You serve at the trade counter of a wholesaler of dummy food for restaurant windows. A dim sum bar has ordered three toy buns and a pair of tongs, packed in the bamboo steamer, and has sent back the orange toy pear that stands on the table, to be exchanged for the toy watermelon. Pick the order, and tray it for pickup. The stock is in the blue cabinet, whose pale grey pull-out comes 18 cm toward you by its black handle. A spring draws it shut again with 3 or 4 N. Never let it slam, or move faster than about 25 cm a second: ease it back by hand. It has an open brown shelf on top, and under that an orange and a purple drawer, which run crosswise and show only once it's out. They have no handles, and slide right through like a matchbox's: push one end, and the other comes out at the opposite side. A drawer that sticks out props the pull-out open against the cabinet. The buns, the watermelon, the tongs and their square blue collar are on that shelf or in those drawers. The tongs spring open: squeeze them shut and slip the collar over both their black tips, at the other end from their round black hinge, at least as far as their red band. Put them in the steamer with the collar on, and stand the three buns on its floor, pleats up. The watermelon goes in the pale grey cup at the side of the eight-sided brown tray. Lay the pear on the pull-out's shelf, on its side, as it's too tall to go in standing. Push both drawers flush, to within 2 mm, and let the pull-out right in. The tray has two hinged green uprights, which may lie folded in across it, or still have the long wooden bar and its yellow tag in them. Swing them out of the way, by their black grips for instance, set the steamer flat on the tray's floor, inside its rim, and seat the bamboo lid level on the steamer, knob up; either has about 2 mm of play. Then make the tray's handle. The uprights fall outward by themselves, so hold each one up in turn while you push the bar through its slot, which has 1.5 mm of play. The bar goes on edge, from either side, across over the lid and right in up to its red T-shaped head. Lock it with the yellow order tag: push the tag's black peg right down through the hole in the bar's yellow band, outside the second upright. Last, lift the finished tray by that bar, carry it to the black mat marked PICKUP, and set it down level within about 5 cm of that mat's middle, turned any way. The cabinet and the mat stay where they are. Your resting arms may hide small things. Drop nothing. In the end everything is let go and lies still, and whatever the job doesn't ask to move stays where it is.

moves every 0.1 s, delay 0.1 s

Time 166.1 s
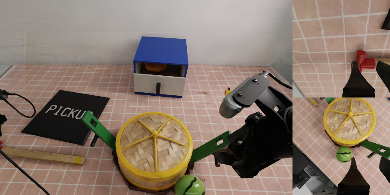C542 R539573298468588536574500567046 L382615334493599488599506487039

R462496523503504495500 L499529496496499498500
R461497524504505496500 L499522497497499498500
R461498523505506496500 L499516498
R461500523506507497500 L499513499
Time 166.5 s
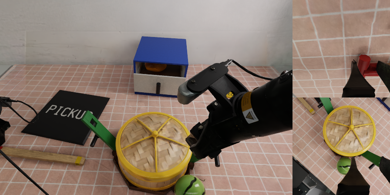C542 R527572305474588540577493564046 L382621333495598483599503487039

R460501524507508498500 L499511500
R461501524507508498500 L500510499
R460501524508508499500 L500509499499500500460
R460501523508509500500 L500508499499500499460
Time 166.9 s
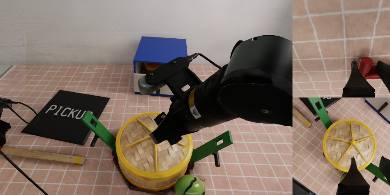C542 R515573313481585548581486557046 L382623333495598483599503487032

R462502522508509501500 L500507499499499499476
R462503522509510502500 L500506500499500500481
R462504523510510502500 L500506500500499500481
R462505522510510503500 L500506500500500500481
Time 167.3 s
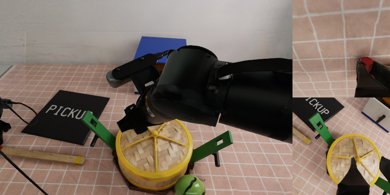C542 R502574321485580558587483547046 L382623333495598483599502487020

R462505522511510504500 L500506499
R462505522511510505500 L500505499
R464505521511510505500 L500505499
R464506521511510506500 L500505499
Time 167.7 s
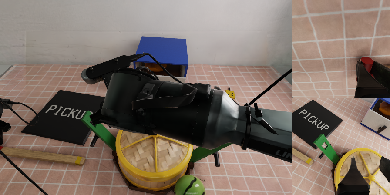C542 R489577329488572568592482535046 L382623333495598483599502487020

R464506521512510507500 L500505500
R470506518511509507500 L500504500
R469507518511509508500 L500504499
R467507519512509510500 L500504499
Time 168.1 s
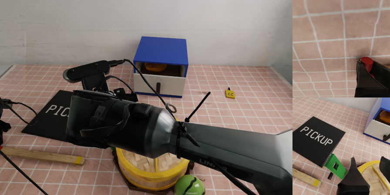C542 R477580336489562578596486524046 L382623333495598483599502487020

R473505516510508508500 L500504500
R473507515511507510500 L500504500
R471508516511508512500 L500504500
R477506512509506510500 L500504500
